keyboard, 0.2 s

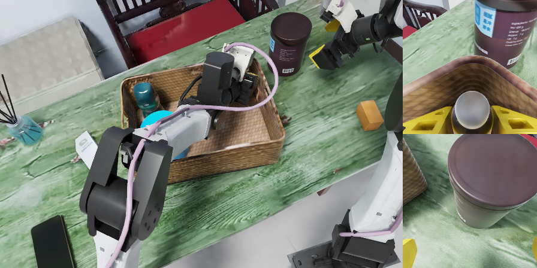R 234 556 547, -60 66 45, 52 -9 85, 94. L 42 604 502, 44 46 77, 87 -1 -49, 30. Camera 710, -10 87 48, 99 11 0

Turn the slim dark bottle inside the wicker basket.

L> f3 x13
